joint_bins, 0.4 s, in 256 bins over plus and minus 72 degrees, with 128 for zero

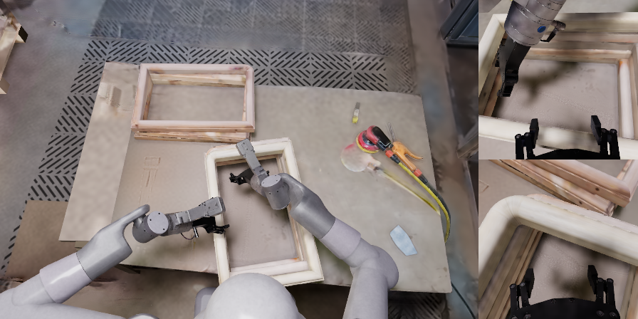R joints 52 21 -60 -91 83 55 -39, 535 42 180, 55 39 -74, 58 -81 0, 71. L joints -82 78 91 -131 -65 34 -17, 353 102 257, 35 -64 -68, -92 -39 -11, 70. Camera 64 34 1314, 41 2 -91, 5 -100 0

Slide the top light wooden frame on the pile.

132 130 122 128 133 124 127 255 134 151 131 129 110 114 146 255
